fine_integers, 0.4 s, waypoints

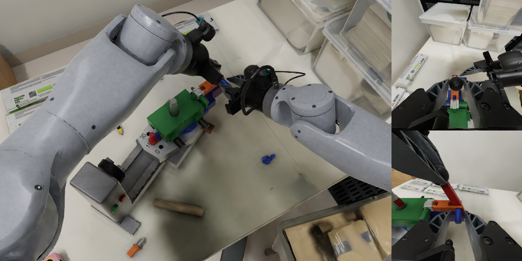R 497 -260 149, 85 22 -49, 24 -97 -1, 24. L 512 -227 212, 16 -63 -76, -97 -25 0, 27. Camera 117 23 809, 41 -21 -89, -47 -89 0
49734,-25957,14928,-25828,-3116,-15160,2436,51249,-22699,21210,20617,-15898,7587,2744

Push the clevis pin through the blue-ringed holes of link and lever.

48334,-26459,15469,-25931,-3150,-15145,2612,51413,-23072,21285,20535,-15869,7740,0
